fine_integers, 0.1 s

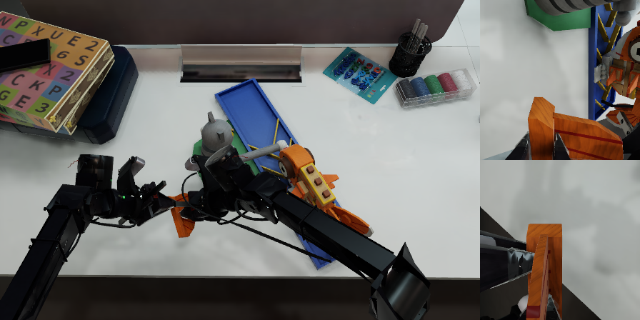R 300 130 143, 3 73 -68, 26 -66 -70, 5. L 320 168 139, 26 -66 -70, 22 -67 71, 15. Camera 5 1 938, 47 2 -88, 0 -100 -2
30027,13034,14340,-23078,-2906,-1744,475,31977,16836,13869,23281,3984,2059,1479

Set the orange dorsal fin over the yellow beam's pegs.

30027,13035,14342,-23078,-2907,-1745,0,31981,16860,13892,23283,3993,2062,0
